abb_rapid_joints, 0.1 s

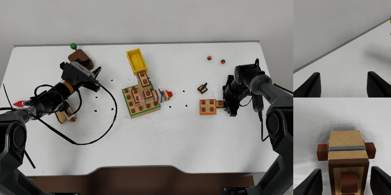R joints 1 114 -70 -6 52 100, 357 -313 49, -1 -4 -100, -99 13 1, 45. L joints 4 107 -50 50 -45 -19, 471 202 163, 80 -51 -31, -57 -81 -14, 45. Camera -1 4 850, 44 0 -90, -2 -100 -1
T_ROB_R: MoveAbsJ [0.8,113.7,-70.4,-5.9,52.4,100.4], vmax, fine, tool0;
T_ROB_R: g_MoveTo 44.7;
T_ROB_L: MoveAbsJ [3.5,107.3,-50.2,49.7,-45.3,-19.5], vmax, fine, tool0;
T_ROB_L: g_MoveTo 45.4;

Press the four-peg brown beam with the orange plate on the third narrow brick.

T_ROB_R: MoveAbsJ [0.9,109.8,-73.5,-5.0,58.8,97.4], vmax, fine, tool0;
T_ROB_R: g_MoveTo 45.3;
T_ROB_L: g_MoveTo 46.0;
